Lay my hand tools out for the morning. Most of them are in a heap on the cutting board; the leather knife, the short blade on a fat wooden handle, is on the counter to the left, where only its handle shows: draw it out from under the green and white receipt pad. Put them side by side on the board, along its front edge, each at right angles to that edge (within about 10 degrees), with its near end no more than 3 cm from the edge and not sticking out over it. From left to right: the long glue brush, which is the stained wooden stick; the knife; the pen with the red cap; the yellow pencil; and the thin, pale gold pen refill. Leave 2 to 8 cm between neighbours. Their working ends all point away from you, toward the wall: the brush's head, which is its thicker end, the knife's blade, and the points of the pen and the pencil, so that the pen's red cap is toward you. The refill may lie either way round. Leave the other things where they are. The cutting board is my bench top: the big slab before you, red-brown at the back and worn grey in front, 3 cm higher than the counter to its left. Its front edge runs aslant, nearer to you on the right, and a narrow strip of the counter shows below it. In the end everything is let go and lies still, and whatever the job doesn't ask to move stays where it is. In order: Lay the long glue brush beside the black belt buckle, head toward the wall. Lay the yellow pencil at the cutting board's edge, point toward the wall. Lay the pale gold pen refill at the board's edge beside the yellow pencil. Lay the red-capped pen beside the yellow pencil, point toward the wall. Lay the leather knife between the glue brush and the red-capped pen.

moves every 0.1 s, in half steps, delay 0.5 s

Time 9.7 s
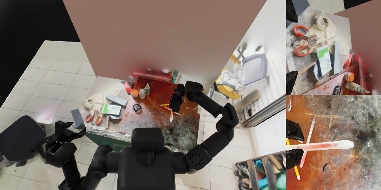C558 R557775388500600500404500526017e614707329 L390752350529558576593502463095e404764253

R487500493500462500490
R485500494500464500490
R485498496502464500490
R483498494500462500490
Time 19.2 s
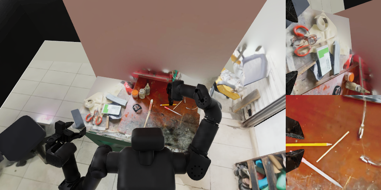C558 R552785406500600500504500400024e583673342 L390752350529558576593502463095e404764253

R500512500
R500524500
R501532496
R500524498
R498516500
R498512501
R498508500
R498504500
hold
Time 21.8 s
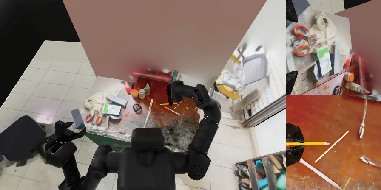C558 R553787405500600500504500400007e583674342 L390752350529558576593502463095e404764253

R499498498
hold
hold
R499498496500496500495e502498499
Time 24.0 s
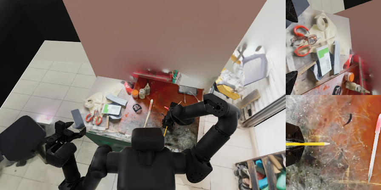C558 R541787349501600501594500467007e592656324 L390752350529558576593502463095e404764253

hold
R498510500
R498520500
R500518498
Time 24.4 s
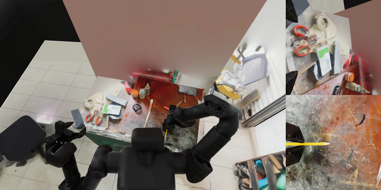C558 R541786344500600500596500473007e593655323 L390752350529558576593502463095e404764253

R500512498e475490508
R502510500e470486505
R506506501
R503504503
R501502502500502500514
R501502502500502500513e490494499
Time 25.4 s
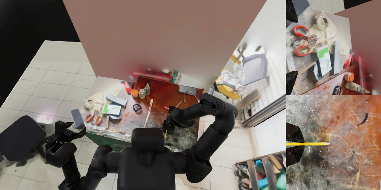C558 R541790344500600500596500473007e588655326 L390752350529558576593502463095e404764253

hold
hold
R500488500
R500476500
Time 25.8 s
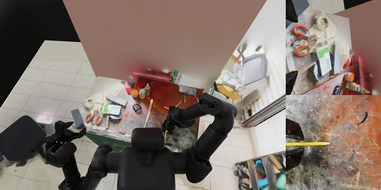C558 R541790344500600500596500472018e587654326 L390752350529558576593502463095e404764253

R500470502
R498470501
R498470501e499478473
R498468500e499478471
R501480502
R501492504
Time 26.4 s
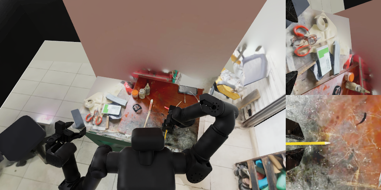C558 R541788344500600499596499472019e588652324 L390752350529558576593502463095e404764253

hold
hold
hold
R501500504e502502500
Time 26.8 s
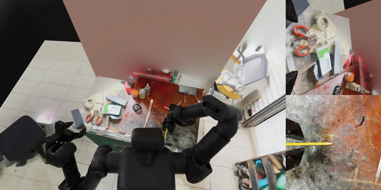C558 R541782344500600499596500472019e588649319 L390752350529558576593502463095e404764253

R504502524500506500500e502506507
R508504548500512500500e502514517
R511506569498516501500e502520525
R517508585498520501500e500526531
R528512600498524500500e501532535
R537514605498526500500e500536539
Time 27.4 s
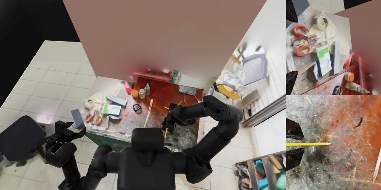C558 R541781345500600500596500471019e588649319 L390752350529558576593502463095e404764253

R546514609498526500500e500540539
R555516607498526500500e500542539
R560516604500526500500e499544537
R563516593500524498500e500544533
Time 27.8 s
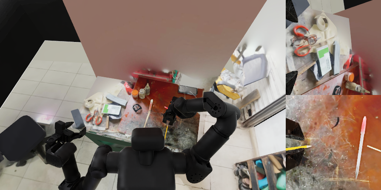C558 R544782361499600499591500459019e589653324 L390752350529558576593502463095e404764253

R561514582500520498500e500542531
R557512568500518498500e499538527
R552512555500514498500e499532520
R538510539500510498500e498526516
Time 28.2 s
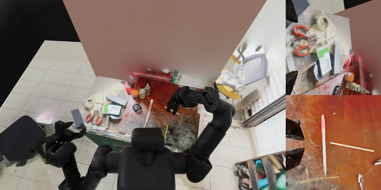C558 R552783381499600499583500445019e589660330 L390752350529558576593502463095e404764253

R524508521500506498500e499516510
R507506506e499508504
R500504500
hold
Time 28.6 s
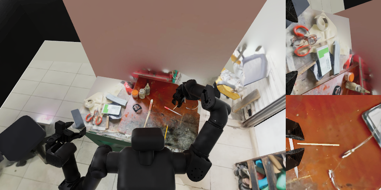C558 R566784400499600500573501432019e589668336 L390752350529558576593502463095e404764253

hold
hold
hold
hold
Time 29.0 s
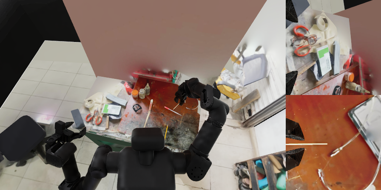C558 R570785404500600501570500429019e589671338 L390752350529558576593502463095e404764253

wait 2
R500512500
R500524500
R502530500
R502522500e516522502
R502514500e519518499
R499510498
R499508496
R500504498
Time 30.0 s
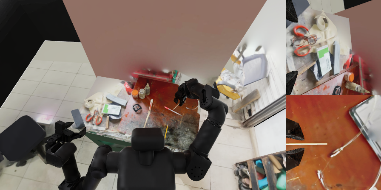C558 R570788404500600500571500429019e589672339 L390752350529558576593502463095e404764253

hold
hold
R500502498500500500481
R500502498500500500481
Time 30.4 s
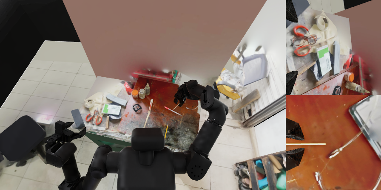C558 R570791404500600500571500429019e591675340 L390752350529558576593502463095e404764253

R500502498500500500488e509506498
R503500497e508508500
R499500496
hold
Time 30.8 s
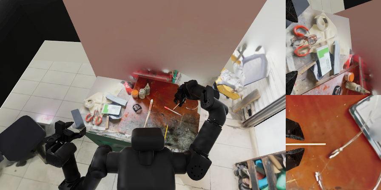C558 R570791404500600500571500429016e591675340 L390752350529558576593502463095e404764253

R500492498
R500486498
R500476500
R500470500
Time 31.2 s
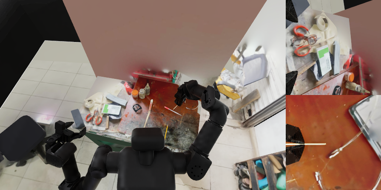C558 R570791404500600501571500430003e592675339 L390752350529558576593502463095e404764253

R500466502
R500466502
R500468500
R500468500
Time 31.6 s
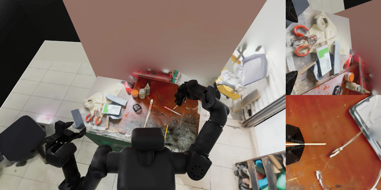C558 R570789404501600500571500430003e592675339 L390752350529558576593502463095e404764253

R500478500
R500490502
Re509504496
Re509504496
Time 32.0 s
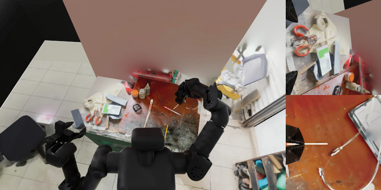C558 R570783404501600500571499430000e593672337 L390752350529558576593502463095e404764253

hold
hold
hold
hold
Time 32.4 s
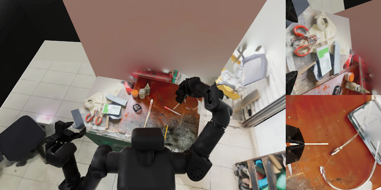C558 R570780404501600500571500430000e593670336 L390752350529558576593502463095e404764253

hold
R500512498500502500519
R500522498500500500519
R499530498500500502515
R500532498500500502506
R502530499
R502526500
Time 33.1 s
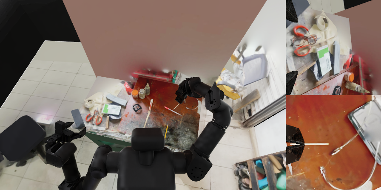C558 R570780404500600500571500429000e594671336 L390752350529558576593502463095e404764253

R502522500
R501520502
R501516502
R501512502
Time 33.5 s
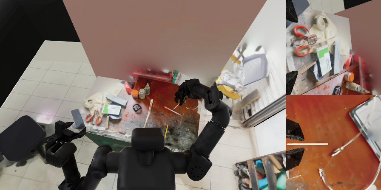C558 R570785404499600500571501429018e594673337 L390752350529558576593502463095e404764253

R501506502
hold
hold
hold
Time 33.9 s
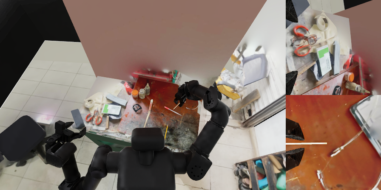C558 R570790403499600500571501429019e594676338 L390752350529558576593502463095e404764253

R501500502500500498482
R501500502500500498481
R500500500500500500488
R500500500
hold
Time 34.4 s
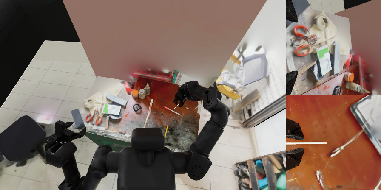C558 R570791403499600500571501429019e594676338 L390752350529558576593502463095e404764253

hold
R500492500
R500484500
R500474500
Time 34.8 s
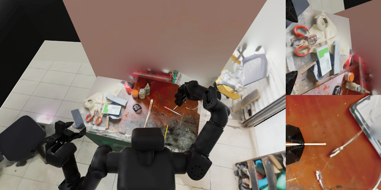C558 R570791404500600500571500429002e594676338 L390752350529558576593502463095e404764253

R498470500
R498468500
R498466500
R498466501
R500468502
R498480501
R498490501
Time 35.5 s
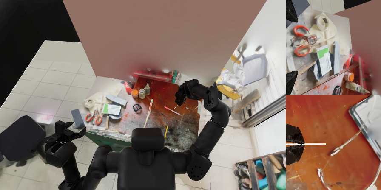C558 R570787403500600500571500429002e594674337 L390752350529558576593502463095e404764253

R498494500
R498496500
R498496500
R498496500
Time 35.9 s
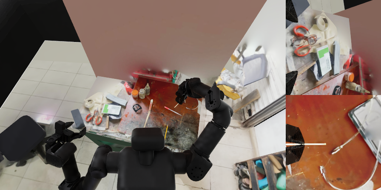C558 R570781403500600500571500429002e594672336 L390752350529558576593502463095e404764253

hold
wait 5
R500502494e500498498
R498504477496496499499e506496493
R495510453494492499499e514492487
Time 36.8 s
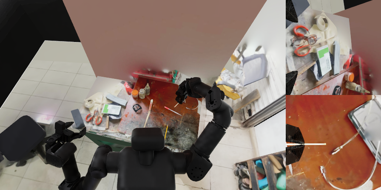C558 R570780404500600500571500429002e595671335 L390752350529558576593502463095e404764253

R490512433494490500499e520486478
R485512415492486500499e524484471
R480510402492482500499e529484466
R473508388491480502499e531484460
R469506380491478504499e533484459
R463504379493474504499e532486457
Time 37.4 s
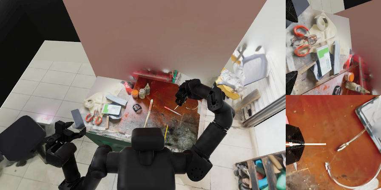C558 R569781399501600498573498431002e596670334 L390752350529558576593502463095e404764253

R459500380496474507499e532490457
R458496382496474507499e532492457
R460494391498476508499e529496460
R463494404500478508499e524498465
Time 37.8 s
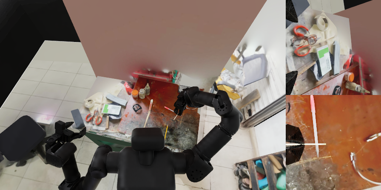C558 R565783379501600492581494441002e601667327 L390752350529558576593502463095e404764253

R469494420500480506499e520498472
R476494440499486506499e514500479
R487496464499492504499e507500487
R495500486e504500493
